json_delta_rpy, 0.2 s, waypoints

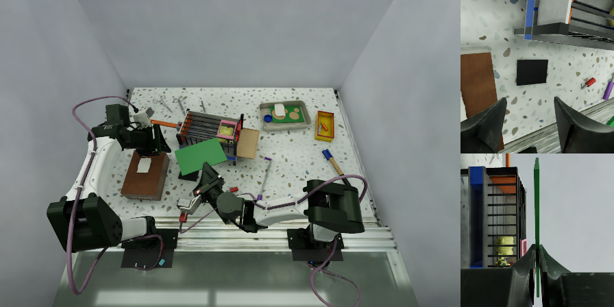R 202 94 210, 78 62 -3, 4 -1 100, 4. L 287 264 164, 45 -41 -79, -7 -90 43, 54. Camera -113 11 860, 49 0 -87, 0 -100 0

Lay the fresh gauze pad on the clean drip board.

{"right": {"position": {"x": -7.2, "y": 7.3, "z": -6.5}, "rotation": {"roll": 1.0, "pitch": -0.4, "yaw": -10.2}, "grip": 0.00}, "left": {"position": {"x": -9.4, "y": 39.8, "z": -17.5}, "rotation": {"roll": 10.7, "pitch": 0.2, "yaw": 0.7}, "grip": 0.64}}
